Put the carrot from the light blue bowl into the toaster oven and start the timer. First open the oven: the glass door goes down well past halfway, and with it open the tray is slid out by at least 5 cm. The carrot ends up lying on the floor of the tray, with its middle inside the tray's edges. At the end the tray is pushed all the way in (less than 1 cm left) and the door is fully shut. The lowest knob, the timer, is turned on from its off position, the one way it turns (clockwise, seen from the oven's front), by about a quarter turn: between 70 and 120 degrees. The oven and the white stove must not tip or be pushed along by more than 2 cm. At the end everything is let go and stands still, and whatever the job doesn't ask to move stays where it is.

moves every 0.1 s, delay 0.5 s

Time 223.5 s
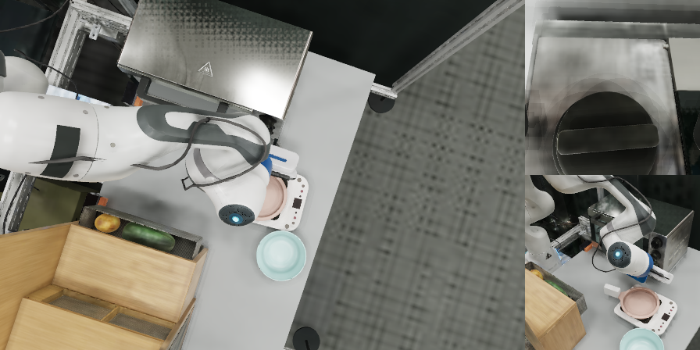C587 R498718287516576563405494531061e400605276

R497482482498500499518
R494475479498500498518
R492469476498500498509
R490466474
R490469477
R490473480
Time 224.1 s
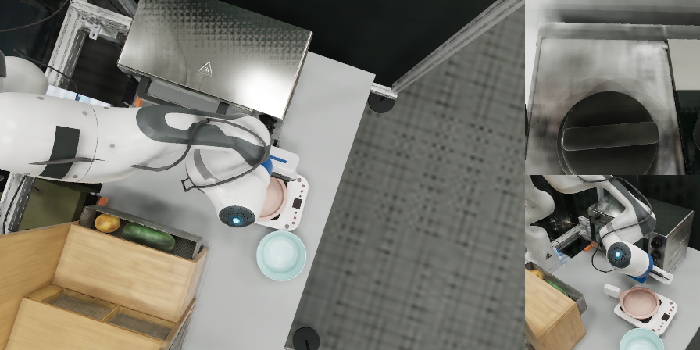C587 R498717285516576563405494531071e399604276

R493483487
R495491493
R496497496
R496499497
R496499497
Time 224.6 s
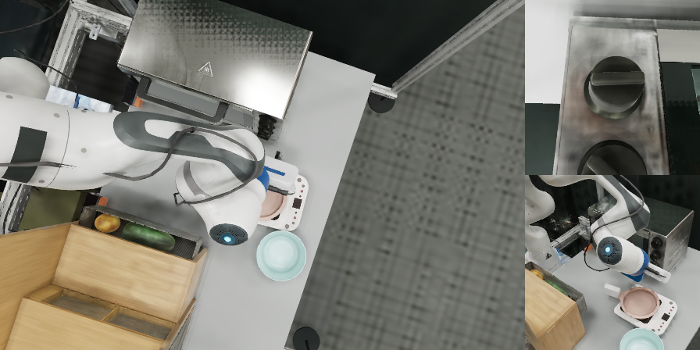C587 R496707277519576563405497532079e394602277

R497499497
R497499497
R497499497
R497499497
R497499497
R497499497
R498498498
R499498500
R500498501
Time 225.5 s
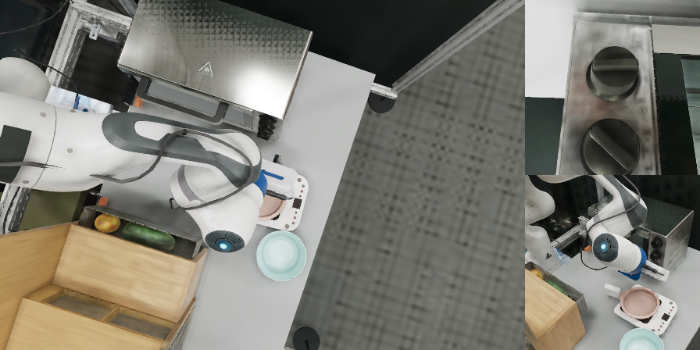C587 R496705276519576562405498531079e392601277

R500498501
R500498501
R500498501
R500498501
R500498501
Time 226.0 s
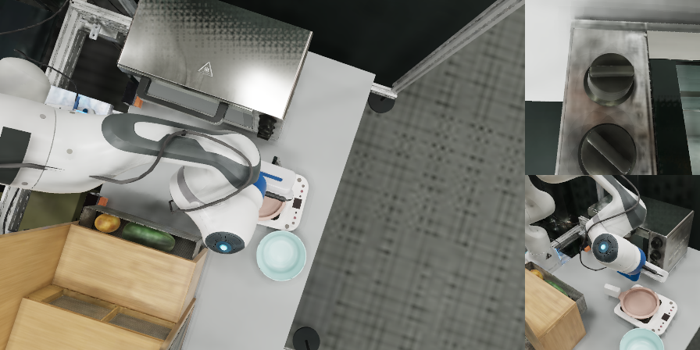C587 R495705275518576562405497531079e391601277

R500498501
hold
hold
hold
hold
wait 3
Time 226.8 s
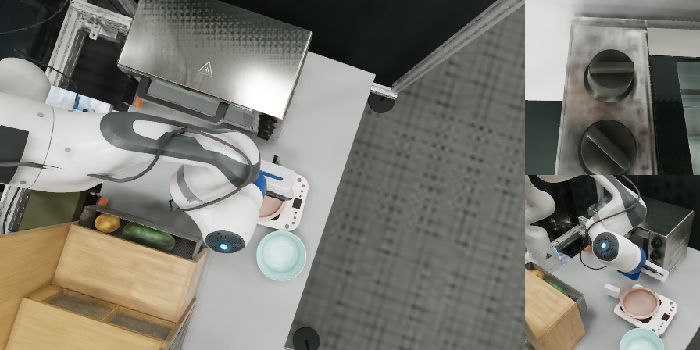C587 R495704275518577562405497532079e391601277

hold
hold
hold
hold
hold
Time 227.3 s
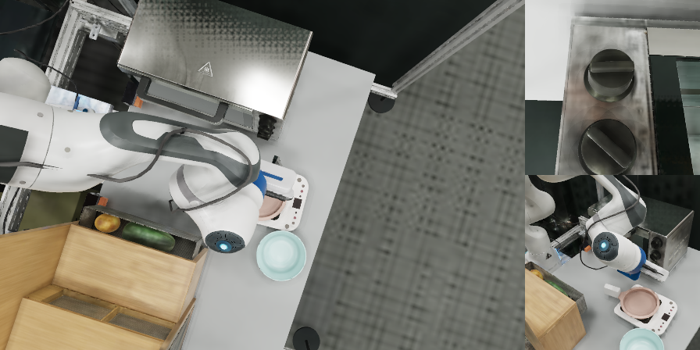C587 R495704275518577562405497532079e391601277

hold
hold
hold
hold
hold
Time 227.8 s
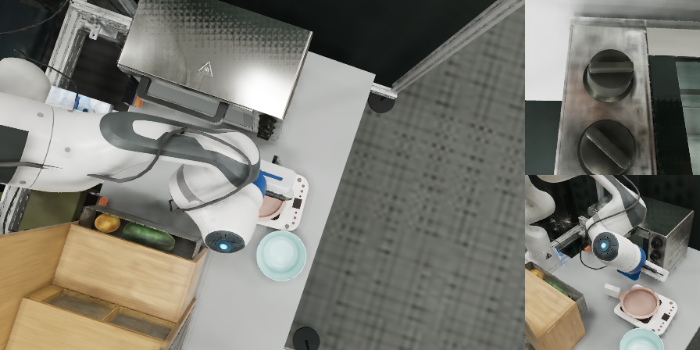C587 R495704275518577562405497532079e391601277

done
